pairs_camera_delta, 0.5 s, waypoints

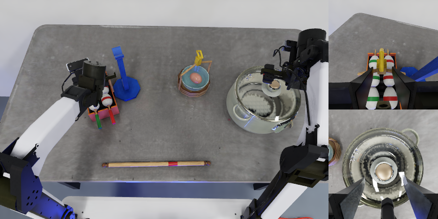R 379 -87 761, 5 17 98, 98 20 -8, 71. L -261 -114 815, -29 -38 88, 93 -32 17, 36. Camera 852, 2 -45 -89

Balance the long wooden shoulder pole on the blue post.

R: position x=+0 y=+0 z=-1 grip=+1 | L: position x=+45 y=+42 z=-30 rotation rx=-3.5 ry=+2.4 rz=+11.0 grip=-1
